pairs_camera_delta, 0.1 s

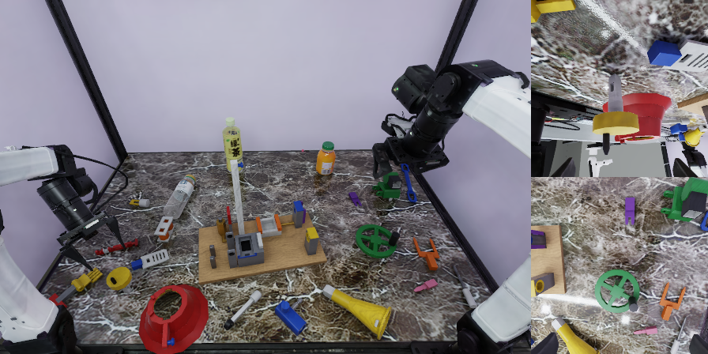R 300 -11 623, -3 56 83, 99 -10 10, 96. L -367 179 629, 48 85 22, 67 -52 53, 73. Camera 653, -1 -76 -65

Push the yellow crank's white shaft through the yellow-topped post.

L: position x=+4 y=+13 z=-5 rotation rx=-4.9 ry=-0.9 rz=-5.9 grip=-1
